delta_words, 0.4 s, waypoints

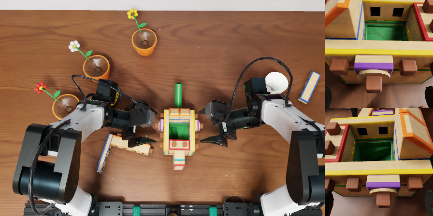R 128 813 232, -84 54 -5, -1 8 100, 89. L -30 827 234, 84 55 -5, -2 -5 -100, 89. Camera 901, 0 94 34, 100 0 0

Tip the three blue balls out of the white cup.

R right 37 down 4 away 17 ccw 2 tipright 10 open 1 L left 39 up 52 away 7 ccw 9 tipleft 4 open 1
